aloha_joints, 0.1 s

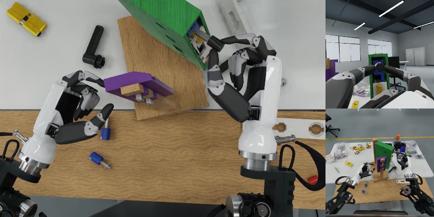R joints 7 -4 52 92 -47 -30 25, 442 -107 316, 53 72 44, 82 -57 -6, 13, tips -3 119 202, -4 153 207, -13 120 143, -34 125 144, -52 130 146. L joints 4 16 -52 -105 71 19 -3, 364 63 253, 32 -94 13, 95 32 -1, 27, tips 11 112 206, 12 159 211, 20 119 144, 41 125 145, 59 131 146. Camera 317 -162 859, 6 22 -97, 12 -97 -21
[0.069, 0.277, -0.914, -1.828, 1.241, 0.335, -0.057, 0.25, 0.011, 0.112, 0.206, 0.012, 0.159, 0.211, 0.020, 0.119, 0.144, 0.041, 0.125, 0.145, 0.059, 0.131, 0.146, 0.117, -0.070, 0.899, 1.610, -0.824, -0.523, 0.438, 0.13, -0.003, 0.119, 0.202, -0.004, 0.153, 0.207, -0.013, 0.120, 0.143, -0.034, 0.125, 0.144, -0.052, 0.130, 0.146]

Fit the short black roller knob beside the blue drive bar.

[0.069, 0.277, -0.914, -1.828, 1.241, 0.335, -0.057, 0.31, 0.011, 0.113, 0.206, 0.012, 0.159, 0.211, 0.020, 0.119, 0.144, 0.041, 0.125, 0.145, 0.059, 0.131, 0.146, 0.124, -0.057, 0.897, 1.599, -0.828, -0.532, 0.438, 0.00, -0.003, 0.119, 0.202, -0.004, 0.154, 0.207, -0.013, 0.120, 0.143, -0.034, 0.125, 0.144, -0.052, 0.130, 0.146]
